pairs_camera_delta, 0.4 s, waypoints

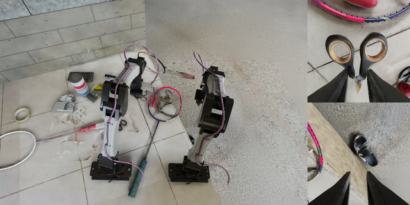R 264 13 1014, -2 52 85, 96 23 -12, 23. L -96 -43 1068, -3 56 83, -3 83 -56, 27. Camera 970, 2 -51 -86

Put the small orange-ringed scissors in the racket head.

R: rotation rx=-0.1 ry=+0.0 rz=+0.1 grip=-1 | L: position x=+140 y=+40 z=-35 rotation rx=+3.5 ry=-6.7 rz=-11.2 grip=-27
